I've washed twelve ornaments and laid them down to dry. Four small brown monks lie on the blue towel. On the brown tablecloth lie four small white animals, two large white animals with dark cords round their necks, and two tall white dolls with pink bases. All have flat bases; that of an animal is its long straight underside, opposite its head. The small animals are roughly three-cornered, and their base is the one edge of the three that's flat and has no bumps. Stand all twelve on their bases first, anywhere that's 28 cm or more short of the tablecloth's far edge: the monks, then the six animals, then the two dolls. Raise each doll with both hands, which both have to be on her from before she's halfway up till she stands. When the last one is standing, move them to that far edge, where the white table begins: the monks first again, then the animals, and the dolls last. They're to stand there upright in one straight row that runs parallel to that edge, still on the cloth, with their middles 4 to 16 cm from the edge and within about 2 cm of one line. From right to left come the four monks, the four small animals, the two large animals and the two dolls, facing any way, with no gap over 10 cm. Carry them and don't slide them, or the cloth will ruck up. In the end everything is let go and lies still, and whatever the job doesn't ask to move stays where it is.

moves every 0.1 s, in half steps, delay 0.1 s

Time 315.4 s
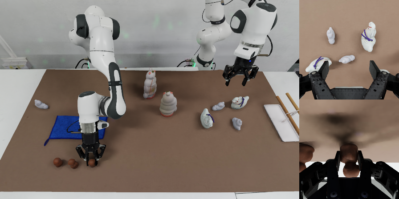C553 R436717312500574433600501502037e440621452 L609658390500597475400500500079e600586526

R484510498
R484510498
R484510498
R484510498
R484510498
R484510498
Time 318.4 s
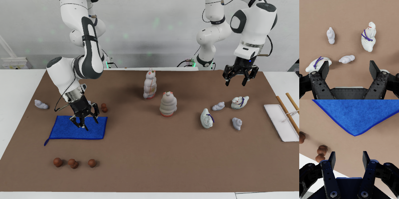C553 R434696354529589465566508575058e416588483 L609658390500597475400500500079e600586526

R492490634512442494500
R490496634510442492500
R490500634508442490500
R490508632506444490500
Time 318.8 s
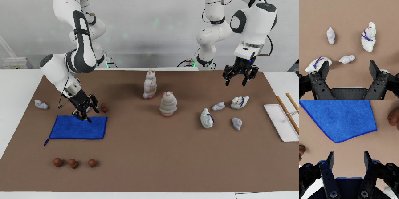C553 R434697368538590479542504591061e409586488 L609658390500597475400500500079e600586526

R490512624506448490500
R492510612506458490500
R492510598506466490500
R495508586504472492500
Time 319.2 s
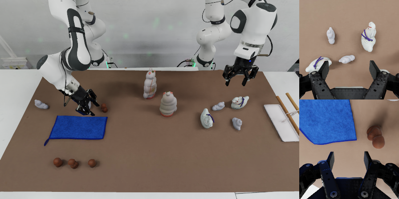C553 R433700379544589490519502598061e404585491 L609658390500597475400500500079e600586526

R495506578504476492500
R495504572504480492500
R497500566504482492500
R497498562504484492500
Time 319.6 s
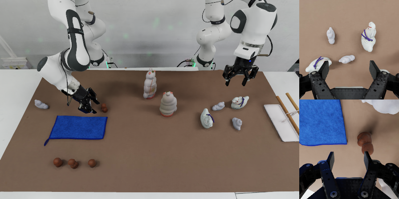C553 R433703385546589495509502600061e404585491 L609658390500597475400500500079e600586526

R497496560504486490500
R497496560504488490500
R497496558504488490500
R501492554504490490500
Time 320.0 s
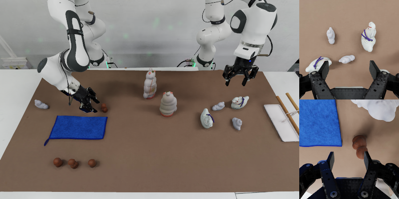C553 R432705388547588497503501600061e403585491 L609658390500597475400500500079e600586526

R501488548504494490500
R503486544504496490500
R503486542504496492500
R503486542504496492500
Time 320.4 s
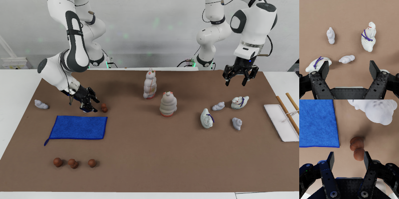C553 R432705389547588498501501600061e403585492 L609658390500597475400500500079e600586526

R503486542504496492500
R499484536502498492500
R498482524500498494500
R498482512
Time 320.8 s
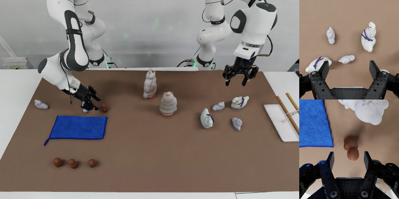C553 R433706393549587501500499600061e401584493 L609658390500597475400500500079e600586526

R498486504
R500494498
R500502496
R500506496
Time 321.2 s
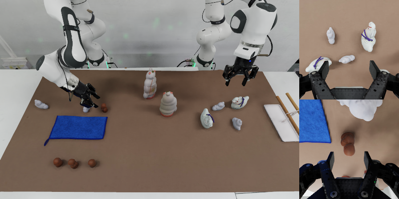C553 R432703395551586500499500600061e398584496 L609658390500597475400500500079e600586526

R498506496
R500506496
R500506494
R500506494
R500506494
R500506494
R500506494
R500506494
R500504494
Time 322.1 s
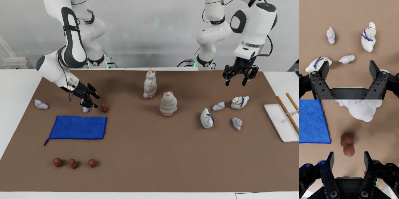C553 R432703395551586501500499600061e398584496 L609658390500597475400500500079e600586526

R502500494
R502498494
R502496494
R502498496
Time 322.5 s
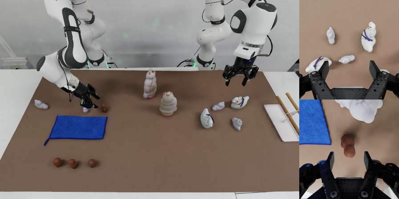C553 R432704394550587501500499600061e399584495 L609658390500597475400500500079e600586526

hold
hold
hold
R514522502 L518524490494502500500
R528542502 L534548483488504502500
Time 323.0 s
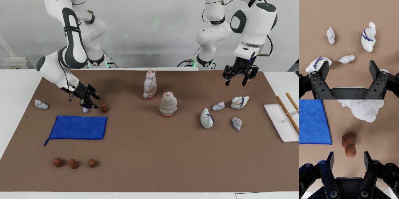C553 R432704394550587501499499600061e400584495 L609659390500597474400500499079e600586526

R530548503 L536552483488506502500
R528554500 L542564483488508502491
R524554500 L542568477486510502491
R522550500 L542570475486510502492
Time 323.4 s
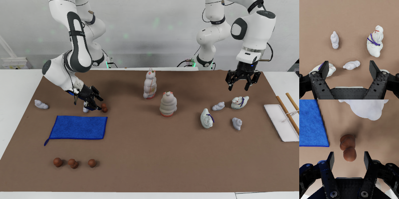C553 R437709394549587502500498600061e404585491 L616666387500595467400500500075e601586525

R518542500 L544576473486512502495
R514536500 L544578471484512502495
R512530500496500496500 L542574471484512502495
R510524498494500496500 L544576471484510502495
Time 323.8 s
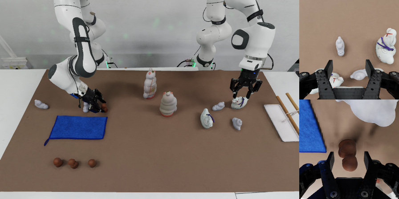C553 R439715395549587503500497600061e409586488 L624677383498591459400500504066e604585521

R508520498494500496500 L545576469484510500495
R506518496494500496500 L545574469484510500495
R504512498 L528552474490510500500
R502506496 L512530482496508500500
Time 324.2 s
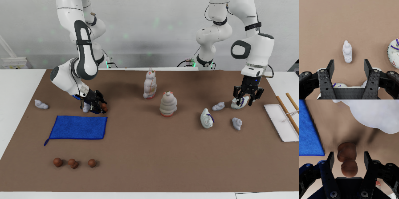C553 R440718395549587503499497600061e411587486 L631688380496587451400500507061e610584514

R502504496 L500510486
R502502496494502498500 L494496488
R502502496494502498460 L494492488
R502504500496500498460 L496492488
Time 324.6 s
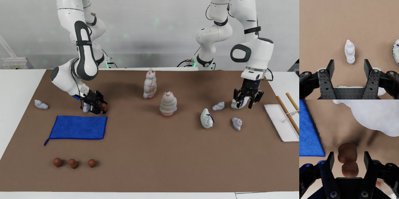C553 R440718394549587502500498600061e411587486 L632691379496587451400500508061e612584511

R502504504498500498460 L496492490
R500504504500500498460 L498496492
R500504506500500500460 L498500496
R498504506500500500460
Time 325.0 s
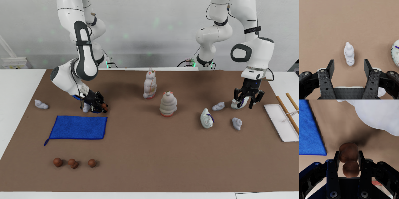C553 R441718394550586500500500600039e411587486 L632690378495586450400500509061e612584511

R498484506500506500460 L500504500
R498462504500514500490 L500504500
R500436494502530500490
R506408486502542498490
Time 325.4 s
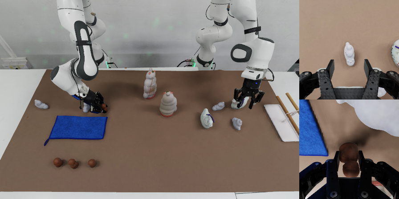C553 R440718393549587498504500600039e411586486 L632690378495587450400500510061e612584511

R515402464500546496490
R519406446498546494490
R517426448500538496490
R515448434500536498490
